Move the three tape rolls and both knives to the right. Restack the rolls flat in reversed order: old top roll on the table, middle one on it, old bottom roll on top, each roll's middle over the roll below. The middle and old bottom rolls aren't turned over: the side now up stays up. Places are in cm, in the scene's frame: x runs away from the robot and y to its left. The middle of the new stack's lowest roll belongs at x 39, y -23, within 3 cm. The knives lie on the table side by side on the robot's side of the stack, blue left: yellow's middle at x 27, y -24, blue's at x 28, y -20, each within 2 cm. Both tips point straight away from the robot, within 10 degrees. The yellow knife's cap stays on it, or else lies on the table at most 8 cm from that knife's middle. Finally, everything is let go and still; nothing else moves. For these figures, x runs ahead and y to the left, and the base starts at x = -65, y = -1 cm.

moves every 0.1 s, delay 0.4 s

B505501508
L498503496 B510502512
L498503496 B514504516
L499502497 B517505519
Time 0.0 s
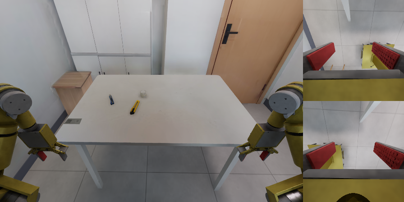C539 R608653334502600498600498503084e619623291 L393653333502600500600498500084e381624288 E500537

L499502497 B518505520
L499502498 B519505520
B519505521
B519505521
B519505521
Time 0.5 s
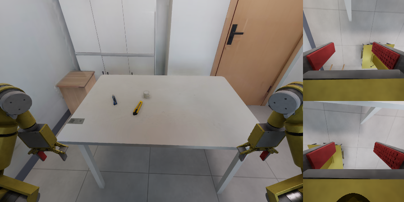C537 R609647338502600498600498502084e620617295 L394646338502600500600498500084e382617294 E500537

B519505521
B519505520
B519505520
B519505520
B519505520
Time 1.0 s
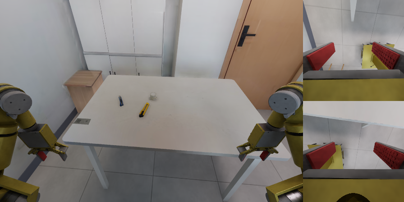C538 R606652335502600498600498501084e616622292 L391652338502600500600498498084e378623294 E500537

B519505521
B519505521
B519505521
B519505521
B519505521
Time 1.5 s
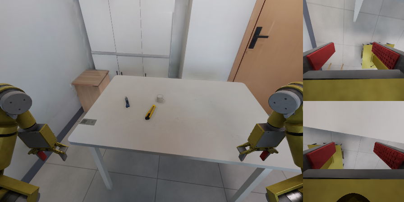C538 R608650335502600498600498502084e619620292 L393650336502600500600498499084e381621292 E500537

B519505520
B518505520
B518505520
B518505521
B519505521
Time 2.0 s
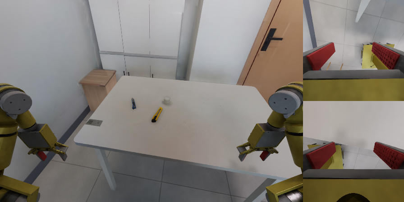C538 R614649336502600498600498502084e625619293 L399649336502600500600498499084e387620292 E500537

B519505521
B519505521
B519505521
B519505520
B519505520
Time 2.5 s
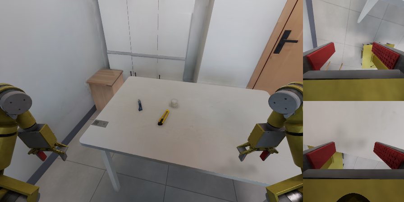C536 R605646343502600498600498504084e617616300 L390646340502600500600498501084e379617296 E500537

B519505520
B519505521
B519505521
B519505521
B519505521
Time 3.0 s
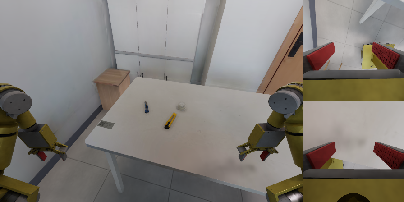C537 R605651332502600498600498502084e616621288 L390651333502600500600498499084e378622289 E500537

B519505521
B519504520
B519504520
B519504520
B519505520
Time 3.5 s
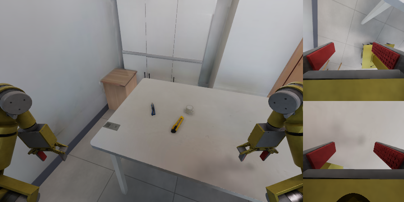C538 R606652337502600498600498503084e617622294 L391652336502600500600498500084e379623292 E500537

B519505521
B519505521
B519505521
B519505521
B519505521
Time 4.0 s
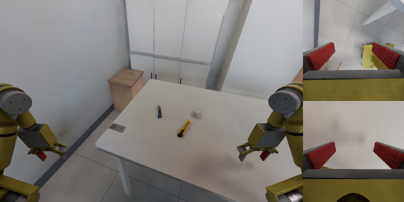C538 R605649336502600498600498501084e615619292 L390648339502600500600498498084e377619295 E500537

B519504520
B519504521
B519504521
B519505521
B519505521
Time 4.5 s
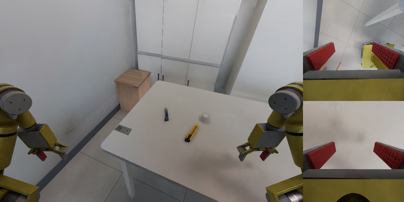C537 R607651336502600498600498501084e617621293 L392651337502600500600498499084e380622293 E500537

B519505520
B519504520
B519504520
B518504520
B518505521
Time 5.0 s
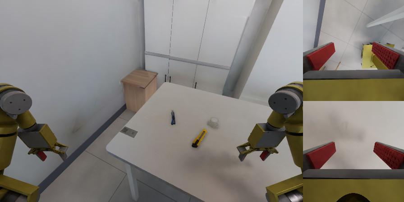C538 R610653334502600498600498501084e621623291 L396653336502600500600498499084e383624292 E500537

B518505521
B519505521
B519504521
B519504521
B519504520
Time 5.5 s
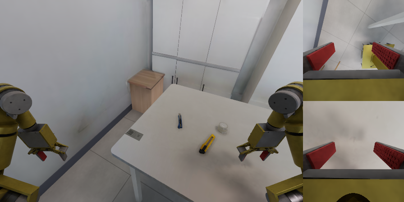C538 R607649336502600498600498503084e619619293 L393649335502600500600498500084e381620291 E500537

B519504520
B519504520
B519504521
B519505521
B519505521
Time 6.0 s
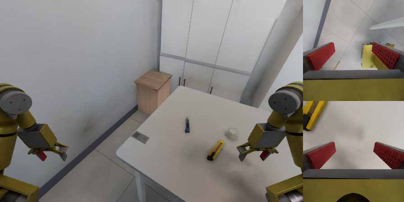C537 R610654339502600498600498503084e621624296 L395654337502600500600498500084e383625293 E500537

B519505521
B519504521
B519504520
B519504520
B514503515
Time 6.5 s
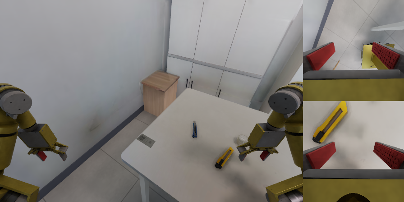C537 R607649337502600498600498502084e618619294 L392649338502600500600498499084e380620294 E500537

B509502510
B505501505
hold
hold
hold
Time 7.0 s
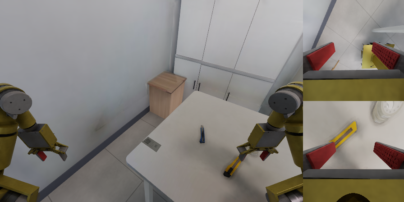C536 R606647339502600498600498503084e618617296 L391647337502600500600498501084e380618292 E500537

hold
E231542
E231542
E277515
E347501
E419500
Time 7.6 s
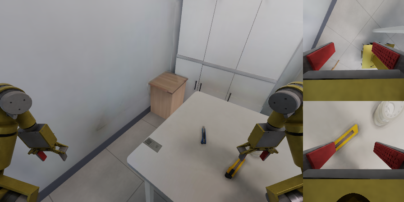C536 R607647338502600498600498503084e618617295 L392647337502600500600498500084e380618292 E500537

E479500
hold
hold
R499496506500504501488
R498492512499508503488
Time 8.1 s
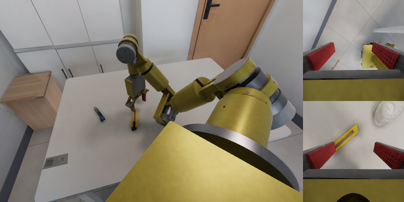C545 R483647385503600501557498582084e524617368 L356646211501600502559498580084e385617175 E447546

R496493522500515502491
R495495531500522500500e503486517
R494497536500525500500e503483519
R495499541500527500500
R495501535500524500500
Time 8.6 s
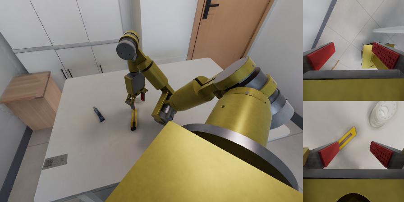C546 R481646385501600500565500576070e522616366 L354648208501600502559498580084e383619172 E446546

R496503529500520500500
R497506520500513500500
R498507513500508500500
R500504506500504500500
hold
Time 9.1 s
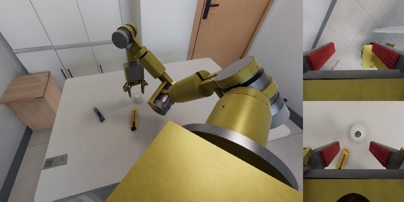C546 R477646404500600500592500539069e522609373 L354648208501600502559498580084e383619172 E446546

hold
hold
R501509502
R503518503
R503516501
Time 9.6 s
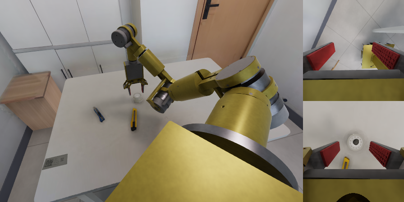C546 R477648409500600500596500529069e522608374 L354648208501600502559498580084e383619172 E446546

R502512500
R501507500500500500472
R500502500500500500472
R500500500500500500479
R500500500500500500495
R500500500500500500495
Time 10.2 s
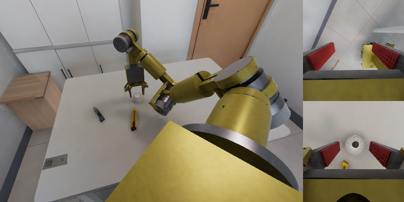C546 R477653410500600500596500529066e524610373 L354648208501600502559498580084e383619172 E446546

R500500500500500500495
R504494502500501500505
R508488504
R521486511500503500500
R534486517500506500500
R547489524500508500500
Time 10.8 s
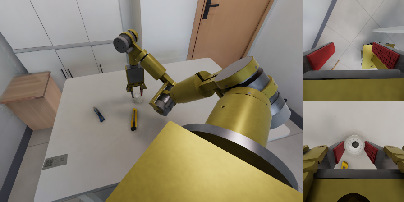C546 R478654410500600500596500528047e525610374 L354648208501600502559498580084e383619172 E446546

R555492528500508500500
R558495529500509500500
R559498528500509500500
R559502528500509500500
R559505529501509500500
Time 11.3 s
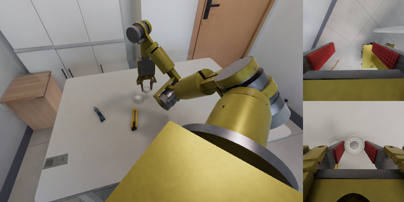C545 R496646422500600500598500519047e534607381 L356646211501600502559498581084e385617175 E446546

R558509528501509499500
R558513527500509499500
R548516522499507500500e533497501
R538519517500506500500
R525518511500504499500
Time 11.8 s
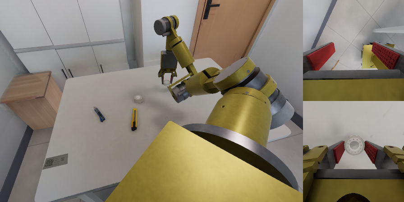C545 R527646438500600501600500503047e553606386 L356646211501600502559498581084e385617175 E446546

R512516504
R505511501
R502507500
R500505500
R500504500
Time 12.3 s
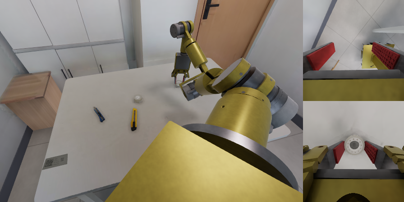C545 R547655447500600500600500493047e566606387 L356646211501600502559498581084e385617175 E446546

R500502500e506500499
Re506499500
hold
hold
hold
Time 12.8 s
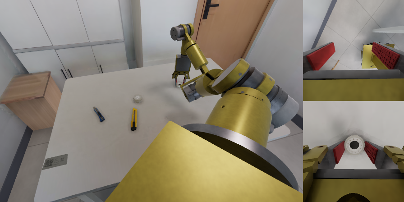C545 R548658448500600500600500492047e567607386 L356646211501600502559498581084e385617175 E446546

R500500500500500501525
R500500500500500500526
R500500500500500500520
R500500500500500500507
R496491498
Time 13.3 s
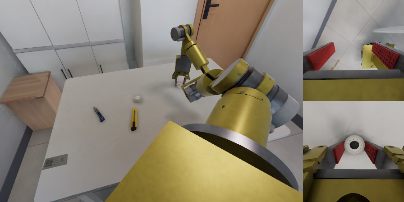C545 R548659447500600499600500492049e569607386 L356646211501600502559498581084e385617175 E446546

R492481496
R477478490500497501500
R464478484501494501500
R453482478501492500500
R446486474500492500500
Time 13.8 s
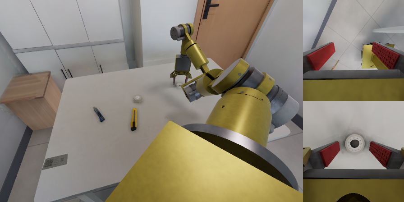C545 R547656447501600499600499492070e567607386 L356646211501600502559498581084e385617175 E446546

R443490473500491500500
R443493473500491500500
R442496473500491501500
R442498472500491501500
R444500472500491500500
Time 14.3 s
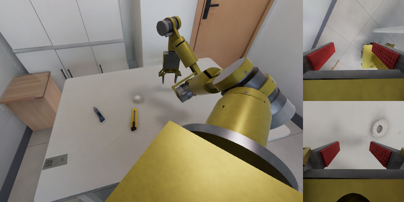C545 R525646436501600500600499504070e555606387 L356646211501600502559498581084e385617175 E446546

R444502472500491500500e470497494
R452505476500493500500e476497494
R461507481500494500500
R473508487500496500500
R484509491500497500500
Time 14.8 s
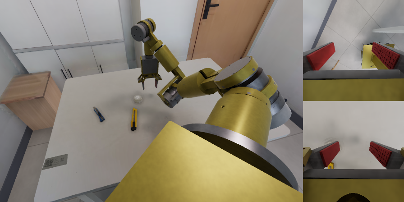C545 R497645422500600500598500519070e537607384 L356646211501600502559498581084e385617175 E446546

R493506496
R499502499
hold
hold
hold
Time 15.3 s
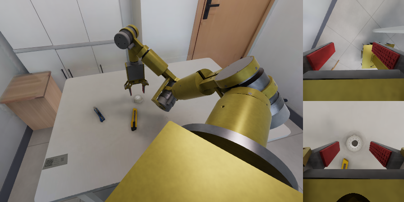C545 R478648413500600500596500529070e528606380 L356646211501600502559498581084e385617175 E446546

R501510500
R503521499
R503519499
R502514499
R501507500500501500471
R501502500500501500471
R500501500500500500478
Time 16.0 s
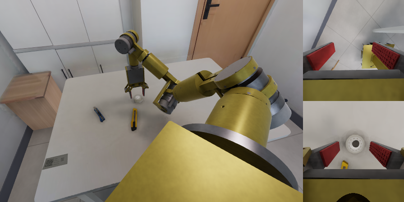C545 R479654412500600500596500529070e530609379 L356646211501600502559498581084e385617175 E446546

R500501500500500500495
R500500500500500500495
R500500500500500500495
R504494502500501500505
R508488504
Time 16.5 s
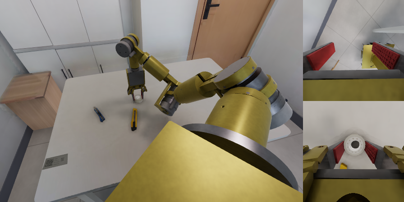C545 R479657412500600500596500529047e531611378 L356646211501600502559498581084e385617175 E446546

R520486511500503500500
R533486517500505500500
R545488523500507500500
R553491527500508500500
R557494528500509500500
R557496528500509500500
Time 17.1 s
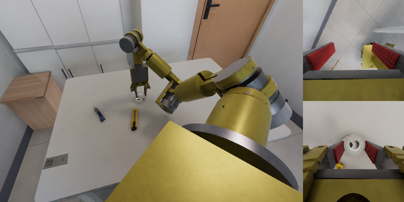C545 R486652415500600500597500525047e534609380 L356646211501600502559498581084e385617175 E446546

R557499528500509500500
R558501529500509499500
R558505528500509499500
R557507527500509500500
R547509522500507500500
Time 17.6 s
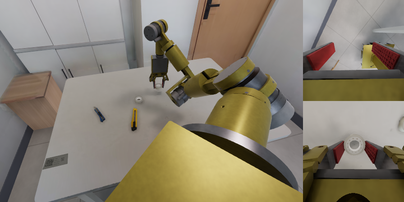C545 R511648429500600500599500512047e549608385 L356646211501600502559498581084e385617175 E446546

R539511518500506500500
R526511512500504500500
R515510506
R507509503
R503507501500501500500
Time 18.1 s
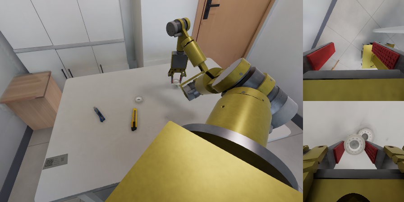C545 R542651445500600500600500495047e567605388 L356646211501600502559498581084e385617175 E446546

R501505500
R500504500
hold
hold
hold
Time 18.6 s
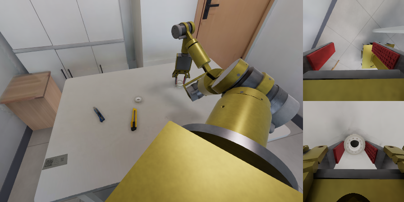C545 R548655447500600500600500492047e571605387 L356646211501600502559498581084e385617175 E446546

hold
R500500499500500500526
R500500500500500500526
R500500500500500500520
R500500500500500500506
R495491498
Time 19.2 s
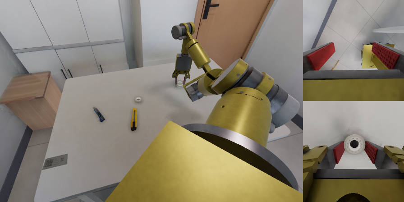C545 R548656448500600500600500492047e571606386 L356646211501600502559498581084e385617175 E446546

R491482495500499500500
R476481489500496500500
R463482483500494500500
R452486477500492500500
R446489474500492500500
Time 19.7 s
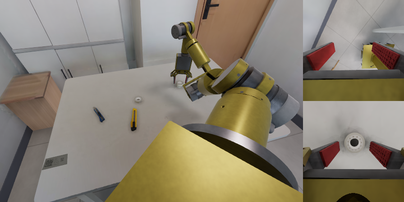C545 R547654446500600500600500492070e569606387 L356646211501600502559498581084e385617175 E446546

R443493473500491501500
R443495472500491501500
R443498472500491500500
R443500472500491500500
R444503472500491500500
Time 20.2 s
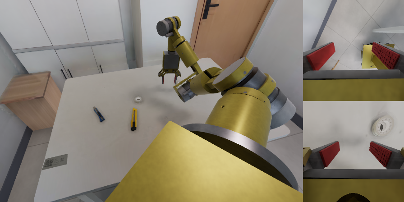C545 R528647436501600499600499503070e558605388 L356646211501600502559498581084e385617175 E446546

R445506472500491500500
R453509476500493500500
R461511480500494501500
R476513487500496500500
R487514493
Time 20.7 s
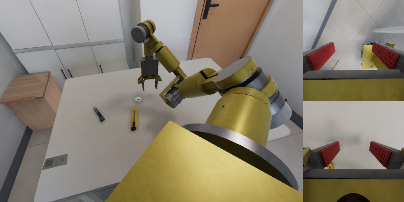C545 R494646419501600500598499521070e538607384 L356646211501600502559498581084e385617175 E446546

R495508496
R499502498
hold
hold
R501509500500499500500
